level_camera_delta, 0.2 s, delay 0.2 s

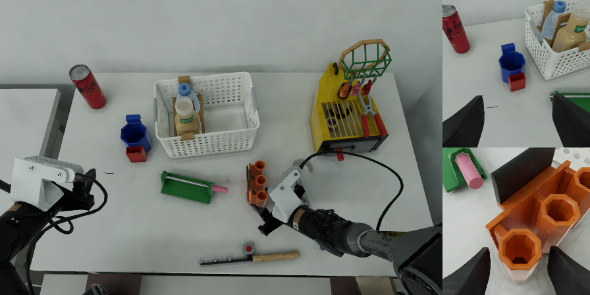R 85 814 252, -54 65 53, 70 1 71, 47. L -291 586 240, 18 57 80, 97 1 -23, 56. Camera 854, -2 90 44, 100 3 0

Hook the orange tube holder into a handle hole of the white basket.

R498500503501500501468 L500500500500500500499
